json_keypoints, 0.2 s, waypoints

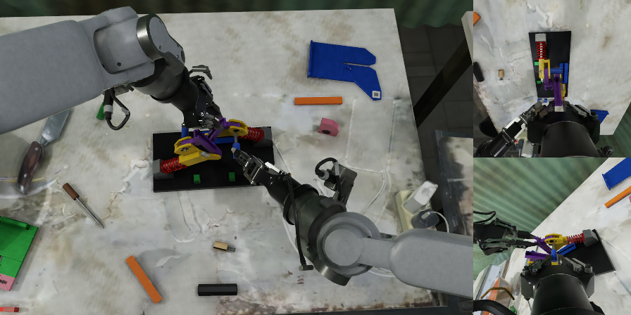R 461 -26 120, 70 54 -46, 1 -65 -76, 13. L 506 4 157, 2 -41 -91, 100 0 2, 18. Camera 119 -7 996, 35 -2 -94, -5 -100 0
{"right": {"points": [376.4, -90.7, 175.3, 460.7, -14.9, 132.6, 461.0, -36.1, 107.9]}, "left": {"points": [503.9, 54.0, 266.0, 524.9, 4.2, 157.2, 487.1, 4.3, 156.4]}}

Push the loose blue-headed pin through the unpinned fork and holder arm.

{"right": {"points": [372.2, -91.6, 180.4, 457.8, -20.3, 134.6, 458.0, -33.2, 119.3]}, "left": {"points": [503.6, 54.9, 265.6, 515.4, 4.1, 157.1, 495.4, 3.9, 156.8]}}
